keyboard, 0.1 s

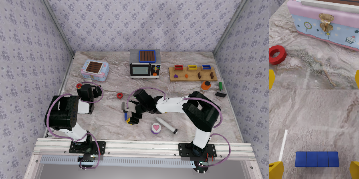R -60 861 357, -71 70 -2, -4 -1 100, 78. L -320 851 547, -22 45 86, 97 8 21, 93. Camera 906, -2 85 53, 100 2 0

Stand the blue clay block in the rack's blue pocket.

R> a2 f2 s1 x1
